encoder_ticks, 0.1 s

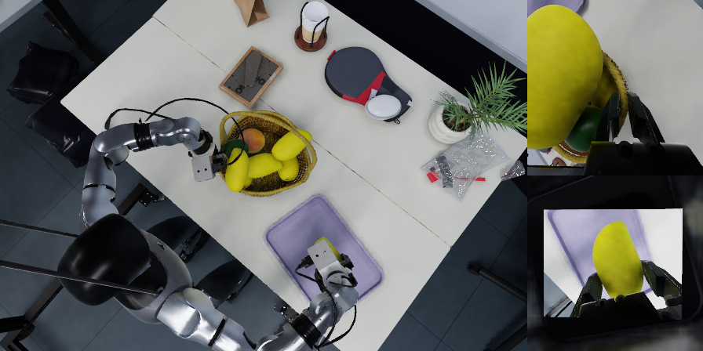R joints -29 -85 18 18 15 1 70, 289 -310 98, 33 25 -91, 91 -33 24, 60. L joints -69 57 -57 6 -6 -12 -72, 295 72 74, 2 -45 -89, -70 63 -33, 11. Camera 146 -216 1075, 20 18 -96, 65 -76 0
1714,1086,2254,2250,2214,2055,2847,60,1263,2692,1396,2120,1978,1914,1234,11

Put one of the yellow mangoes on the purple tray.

1695,1103,2274,2377,2155,1928,2884,21,1263,2692,1396,2120,1978,1914,1234,0
